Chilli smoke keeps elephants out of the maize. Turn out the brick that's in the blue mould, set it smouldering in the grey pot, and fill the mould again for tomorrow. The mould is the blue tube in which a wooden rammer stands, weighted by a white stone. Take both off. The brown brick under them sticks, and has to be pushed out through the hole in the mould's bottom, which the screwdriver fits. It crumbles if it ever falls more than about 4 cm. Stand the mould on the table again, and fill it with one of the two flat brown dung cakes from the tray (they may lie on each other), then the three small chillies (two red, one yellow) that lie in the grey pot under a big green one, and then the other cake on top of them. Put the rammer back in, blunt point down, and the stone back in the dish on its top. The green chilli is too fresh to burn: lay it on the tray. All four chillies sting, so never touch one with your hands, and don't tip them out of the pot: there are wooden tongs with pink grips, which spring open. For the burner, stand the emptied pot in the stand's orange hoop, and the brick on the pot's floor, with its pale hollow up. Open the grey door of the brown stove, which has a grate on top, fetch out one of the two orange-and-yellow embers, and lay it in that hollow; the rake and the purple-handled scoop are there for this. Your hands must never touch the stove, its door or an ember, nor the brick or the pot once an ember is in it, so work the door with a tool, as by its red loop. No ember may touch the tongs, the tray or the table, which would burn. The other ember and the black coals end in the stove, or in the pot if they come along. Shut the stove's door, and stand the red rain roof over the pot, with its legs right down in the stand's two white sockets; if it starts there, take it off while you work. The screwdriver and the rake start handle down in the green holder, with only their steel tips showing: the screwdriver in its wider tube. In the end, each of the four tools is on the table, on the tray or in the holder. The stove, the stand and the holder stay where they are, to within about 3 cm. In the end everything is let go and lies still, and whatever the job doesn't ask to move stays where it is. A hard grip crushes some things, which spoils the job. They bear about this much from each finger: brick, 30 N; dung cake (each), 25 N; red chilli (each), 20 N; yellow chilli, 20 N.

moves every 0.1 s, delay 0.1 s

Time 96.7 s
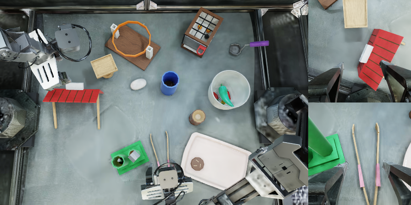C579 R512706244486565575599503515057 L441670309524597510539500408064

R505514506502500497500
R506512505502500497500
R506511504502500497500
R505511504502500497460
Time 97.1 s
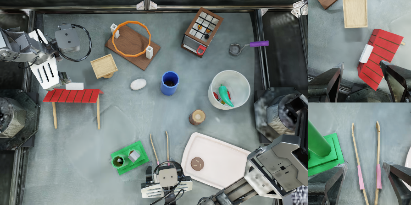C579 R512708245486565575599503515057 L441670309524597510539500408064

R505511504502500497460
R504508503502500497460
R504506502501500498474
R504507502501500498482
